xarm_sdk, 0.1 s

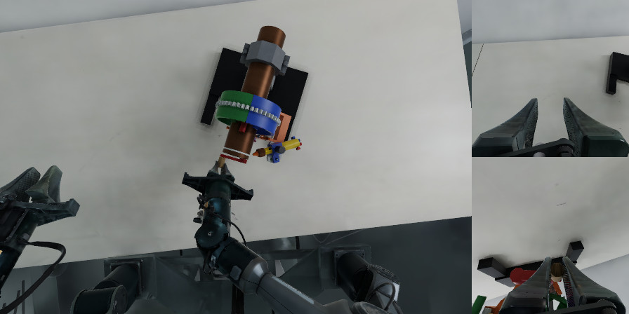R 284 31 88, 60 0 -80, 31 92 23, 15. L 291 316 292, 74 3 -67, 4 -100 -1, 34. Camera 296 -17 696, 2 1 -100, -5 -100 -1
right.set_servo_cartesian([283.8, 31.5, 88.1, 164.0, 33.7, 152.4])
right.set_gripper_position(130)
left.set_servo_cartesian([291.1, 315.9, 291.6, -179.5, -47.8, 1.7])
left.set_gripper_position(291)

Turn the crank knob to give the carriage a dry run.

right.set_servo_cartesian([279.3, 20.8, 85.2, 167.1, 33.7, 153.1])
right.set_gripper_position(0)
left.set_servo_cartesian([291.0, 316.1, 291.5, -179.5, -47.8, 1.8])
left.set_gripper_position(294)
